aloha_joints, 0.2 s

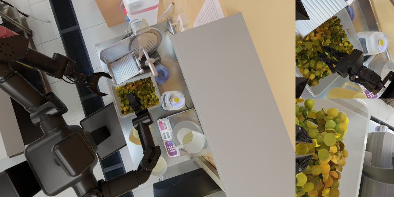R joints 106 -166 -69 -85 -60 26 11, 365 154 100, 0 59 -81, 100 1 1, 22. L joints -1 135 -53 -149 72 -21 3, 282 250 316, 48 -48 -73, -70 -71 0, 103. Camera 438 12 1362, 2 5 -100, 87 -49 0
[-0.020, 2.354, -0.931, -2.596, 1.261, -0.360, 0.058, 1.00, 1.842, -2.903, -1.203, -1.482, -1.044, 0.446, 0.192, 0.21]

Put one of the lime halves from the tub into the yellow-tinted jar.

[-0.020, 2.354, -0.931, -2.596, 1.261, -0.360, 0.058, 1.00, 1.843, -2.905, -1.200, -1.481, -1.049, 0.444, 0.187, 0.15]
